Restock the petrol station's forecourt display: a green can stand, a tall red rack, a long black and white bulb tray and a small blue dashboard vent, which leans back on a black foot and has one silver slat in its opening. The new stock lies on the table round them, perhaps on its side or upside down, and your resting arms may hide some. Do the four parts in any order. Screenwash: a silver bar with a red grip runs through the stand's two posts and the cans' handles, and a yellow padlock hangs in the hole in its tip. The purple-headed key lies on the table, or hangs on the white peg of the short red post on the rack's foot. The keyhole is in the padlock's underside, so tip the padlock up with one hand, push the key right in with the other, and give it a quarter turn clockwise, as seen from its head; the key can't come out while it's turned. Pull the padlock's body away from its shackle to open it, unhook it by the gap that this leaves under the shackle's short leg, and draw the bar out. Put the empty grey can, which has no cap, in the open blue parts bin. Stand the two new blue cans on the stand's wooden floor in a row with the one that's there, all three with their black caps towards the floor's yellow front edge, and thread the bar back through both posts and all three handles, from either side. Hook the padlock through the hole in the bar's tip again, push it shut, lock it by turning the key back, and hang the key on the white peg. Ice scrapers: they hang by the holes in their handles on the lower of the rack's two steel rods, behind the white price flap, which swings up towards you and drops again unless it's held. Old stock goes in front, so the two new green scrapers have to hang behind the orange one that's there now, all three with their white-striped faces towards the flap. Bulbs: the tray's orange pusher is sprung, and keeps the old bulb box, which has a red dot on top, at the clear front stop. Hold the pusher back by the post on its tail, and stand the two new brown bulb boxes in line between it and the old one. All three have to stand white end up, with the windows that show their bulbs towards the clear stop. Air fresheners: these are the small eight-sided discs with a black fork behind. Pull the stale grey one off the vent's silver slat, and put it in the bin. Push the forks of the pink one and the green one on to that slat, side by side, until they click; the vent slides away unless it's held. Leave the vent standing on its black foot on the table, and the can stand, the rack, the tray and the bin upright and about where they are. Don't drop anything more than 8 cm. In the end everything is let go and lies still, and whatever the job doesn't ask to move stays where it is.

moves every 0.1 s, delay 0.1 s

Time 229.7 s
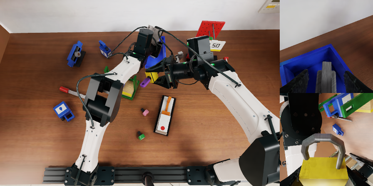C568 R510638325410543509532579447044 L522673393544550575587500450047

L471434483505491497500
L457420490510481495500
L438439498508467495500
L424466502504457496500
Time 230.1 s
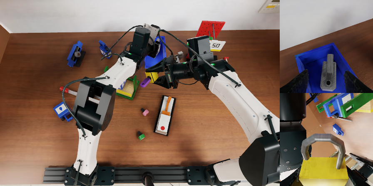C568 R510638325410543509532579447044 L515661387537549579591500458047

L419478505502451496500
L418475506503448495500
L418482504503447497496
L417489504503446498500
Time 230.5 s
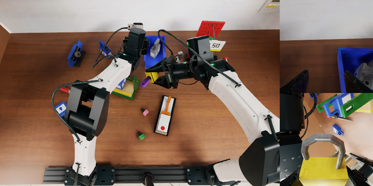C568 R510638325410543509532579447044 L494661386499552585600501501047

L418482505506446498500
L419484504507445498500
L423491504508450498500
L428492507512454498500
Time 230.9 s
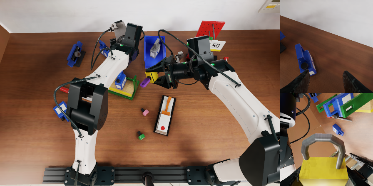C568 R510638325410543509532579447044 L471662386456556571587505550044

L454501508511470499500
L479509507510483500500
L494506504507493500500
L498499504505496500500
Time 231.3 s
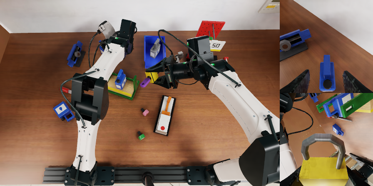C568 R510638325410543509532579447044 L457665387438552558569501573044

L498497501502497501500
L498498500
L499497501
L499497501
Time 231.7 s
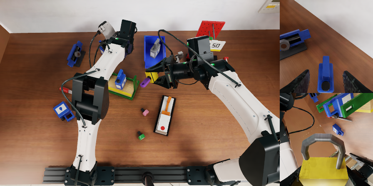C568 R510638325410543509532579447044 L456665388437552558567500574044

L500496502
L500495502
L501496502
L501498501
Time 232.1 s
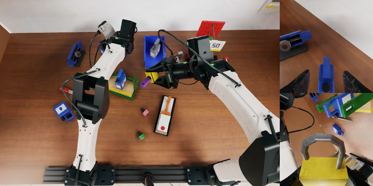C568 R510638325410543509532579447044 L456665388435550557566500575044

hold
hold
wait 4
L495509504500501500504
L490517508
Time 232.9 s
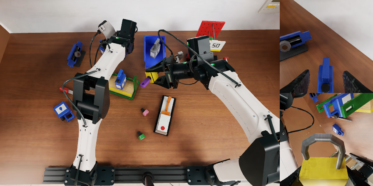C568 R510638325410543509532579447044 L456664388435550558566499575045

L488523509
L486529505496501501500
L484529504495501501500
L485526504496501500500
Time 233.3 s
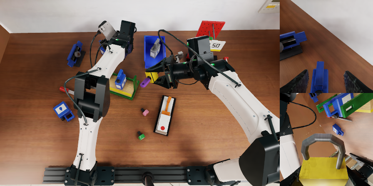C568 R510638325410543509532579447044 L455668392435548560566496575047

L489522501495501500500
L492517499495502500500
L495513498496502500500
L495509498497502500500
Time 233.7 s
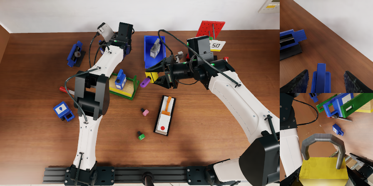C568 R510638325410543509532579447044 L453671393435548559566497575047

L495509498497501500500
L495510497497501500500
L495508498
L496505499
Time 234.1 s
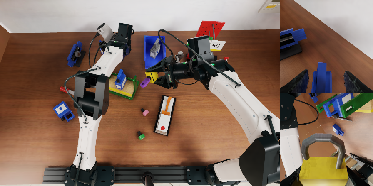C568 R510638325410543509532579447044 L453673393435549559567499575047

L499500500
hold
hold
hold
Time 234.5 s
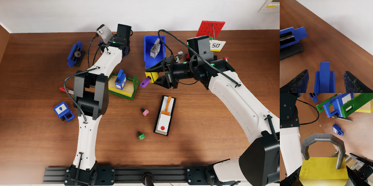C568 R510638325410543509532579447044 L452674392436550558567500574047

L501498500
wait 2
L501498500
L501498500
L500498500
L501498500
L500498500
L500498500
L500498500
L500498500
L500498500
L500498500
L501498500500500500460
L500498500500500500460
L500498500500500500475
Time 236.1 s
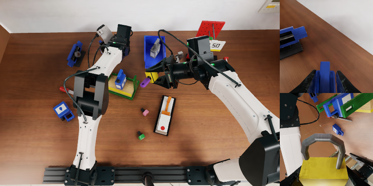C568 R510638325410543509532579447044 L452674392436550558567500574019

L501497500500500500489
L501497500500500500489
L500497500500500500489
L500463500503500499490
L500428500506500498490
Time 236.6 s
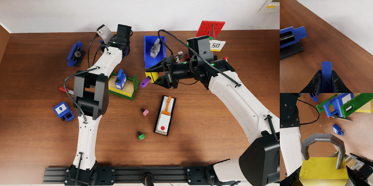C568 R510638325410543509532579447044 L452674392436550558567501574012

L510418489506505497490
L521413482508509496490
L522418465505513496490
L524434455500517497490
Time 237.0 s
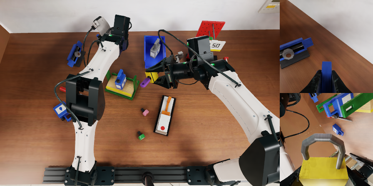C568 R510638325410543509532579447044 L453655387440552561570499571012

L523448450497520498490
L521452449496521498490
L523456446496524498490
L525459444497526498490
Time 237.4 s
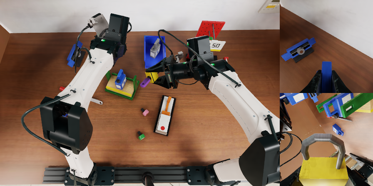C568 R510638325410543509532579447044 L460638369453555569582498557012

L528468441499529498490
L530475439500532498490
L532493438501536499490
L533505437502538500490
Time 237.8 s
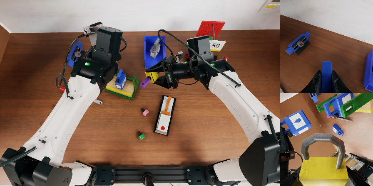C568 R510638325410543509532579447044 L466627348476556579595496532012

L534528441501539502490
L535543447502538503490
L534558458503536504490
L533566464503534504490
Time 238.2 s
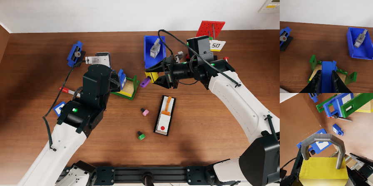C568 R510638325410543509532579447044 L474635328505552585600495497012

L531568476502530505490
L530567483500527505490
L522543498500518504490
L514525508499510502490
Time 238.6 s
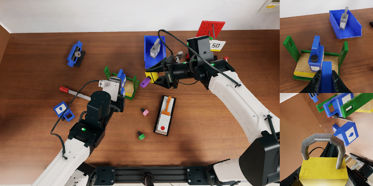C568 R510638325410543509532579447044 L481656321525549583596499472012

L509506510501505500490
L506500506501504500490
L504498504501503500490
L504497504
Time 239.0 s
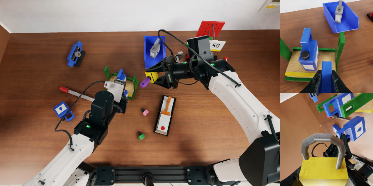C568 R510638325410543509532579447044 L483661322529551581594500467012

L503497504
L503497504
L503496504
L502495503
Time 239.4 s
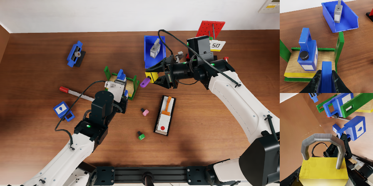C568 R510638325410543509532579447044 L483662322529551581594501465012

L502495503
L501495503
L501495503
L500495503
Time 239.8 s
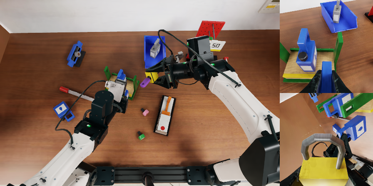C568 R510638325410543509532579447044 L484661322530551581593500465012

L500496502
L500498501
hold
hold
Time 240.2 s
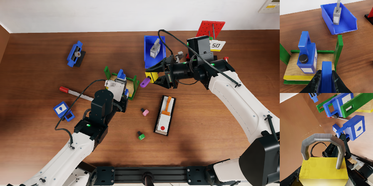C568 R510638325410543509532579447044 L484660323530550581594500465012

L503500510
L505501520500499500490
L506503527
L505504527499498500490
L506504527
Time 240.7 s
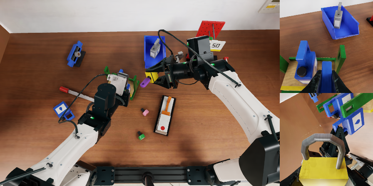C568 R510638325410543509532579447044 L486661330530550581594500465012

L506504527
L502515515498499501490
L498526501496499501490
L503518501497500501490
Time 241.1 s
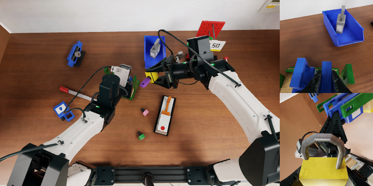C568 R510638325410543509532579447044 L488662338529549582594500466012

L508507505499501500490
L507505503
L505502502
L503502499
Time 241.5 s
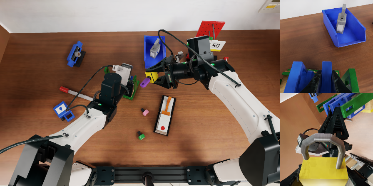C568 R510638325410543509532579447044 L488664340529550582594500467012

L503502498
L504502498
L503502498
L503502498
L502502499
L501502499
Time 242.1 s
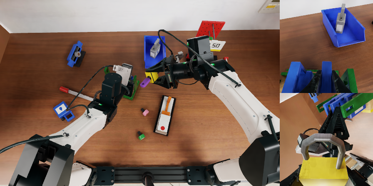C568 R510638325410543509532579447044 L489664340529550582594500466012

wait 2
L500501499499500500514
L500502499499500500514
L500501500500500500511
L499503499
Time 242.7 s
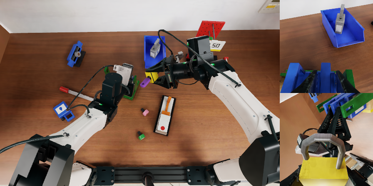C568 R510638325410543509532579447044 L489664340530549582594500466024

L499503499
L499504498
L491493485497498501500
L484482472496496501500
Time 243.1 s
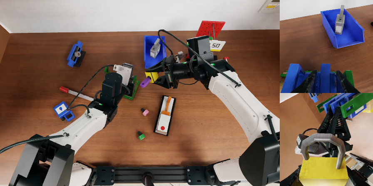C568 R510638325410543509532579447044 L489664340530550581594500466024

L463481460496486500540
L445489455497476499540
L430512451492468499525
L422522453491463499507
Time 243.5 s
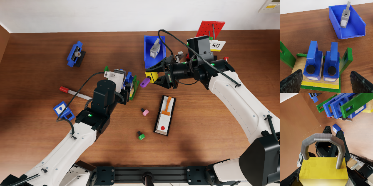C568 R510638325410543509532579447044 L480658327520555581597498477065

L420523455492460499500
L421525455493460500500
L422529454493461500500
L423532453492461500500
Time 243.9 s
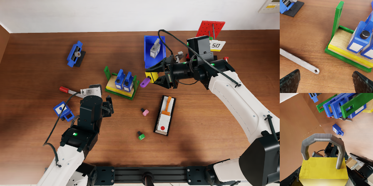C568 R510638325410543509532579447044 L457665312491564577599497514069

L427536452492463500500
L431539451491464500500
L441544459492471500500
L451547468492478499500
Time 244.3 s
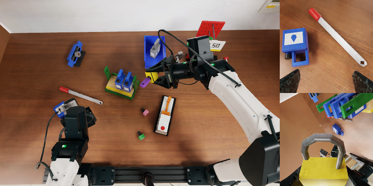C568 R510638325410543509532579447044 L434674299464569563586498551069

L469533486496488500500
L485522498497497500500
L496512501
L499511495497501500500
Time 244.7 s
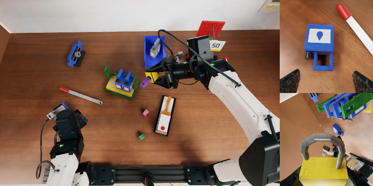C568 R510638325410543509532579447044 L423681297455569557577497564069

L500510492496501500500
L500508492
L500508493
L499508493
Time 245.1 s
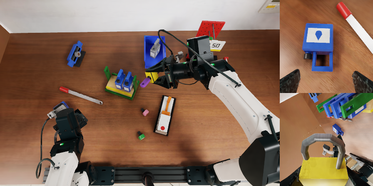C568 R510638325410543509532579447044 L423682298456570556577498564069

L499508493
L500506495
L500503497
hold
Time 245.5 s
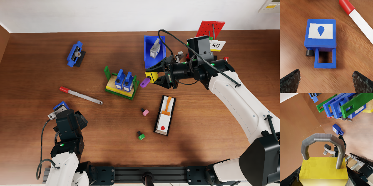C568 R510638325410543509532579447044 L423684296456571555577499564069

hold
hold
hold
L496509504501500500489
